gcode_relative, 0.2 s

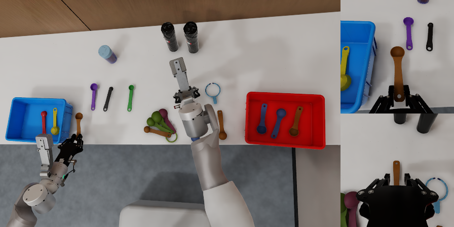R 677 -132 54, 55 17 -82, 30 -95 0, 30. L 512 286 45, 77 0 -64, 1 -100 1, 18. Camera 447 -216 861, 18 17 -97, 1 -99 -17

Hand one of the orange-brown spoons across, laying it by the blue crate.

T1 G91 G1 X-0.4 Y0.5 Z-0.8 A0.0 B0.0 C0.0 S28.7
T2 G91 G1 X-0.1 Y0.8 Z-0.2 A0.6 B0.1 C0.3 S0.0
